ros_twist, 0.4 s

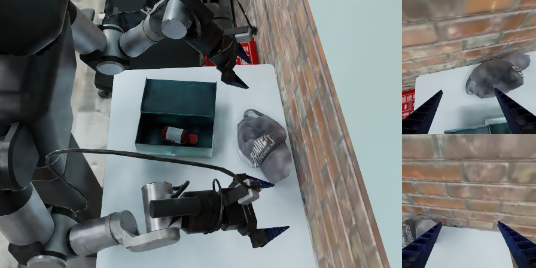R 532 -209 230, 95 17 -26, 17 -99 -1, 103. L 513 212 217, 72 -15 -67, -19 -98 1, 100. Camera 338 -529 1057, 3 54 -84, 100 -5 0

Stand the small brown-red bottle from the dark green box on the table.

right_twist: {linear: {x: 0.000, y: 0.000, z: 0.000}, angular: {x: 0.00, y: 0.00, z: 0.00}}
right_gripper: {position: 0.103}
left_twist: {linear: {x: -0.202, y: -0.090, z: -0.066}, angular: {x: 0.16, y: 1.03, z: -0.30}}
left_gripper: {position: 0.078}
